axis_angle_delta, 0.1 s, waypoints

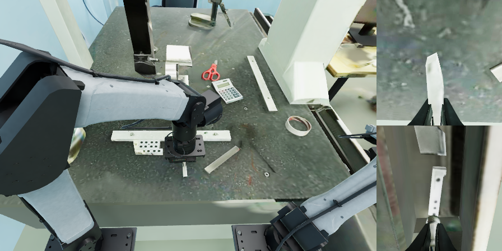R 174 -577 35, 1 -2 -100, -1 -100 2, 7. L 197 -1 63, 0 0 -100, 6 -100 0, 10. Camera -84 5 559, 65 -3 -76, -3 -100 2

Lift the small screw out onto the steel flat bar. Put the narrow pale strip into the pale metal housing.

right position: -0.2 8.1 4.2; rotation: 0.89 0.38 0.24 1.9; gripper: 0.0
left position: 1.5 7.0 2.1; rotation: 0.02 0.03 1.00 14.3; gripper: 0.0
